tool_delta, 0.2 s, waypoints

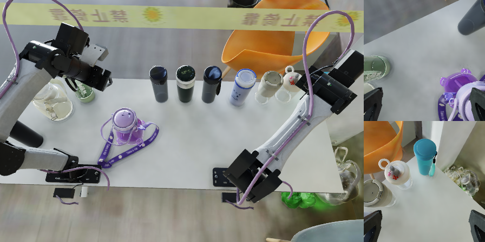R 429 598 382, 49 72 50, 71 0 -71, 88. L -284 660 468, 17 90 40, 90 2 -44, 85. Camera 926, 0 91 42, 100 0 0

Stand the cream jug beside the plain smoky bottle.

R500500500500500500501 L472472488493500507499
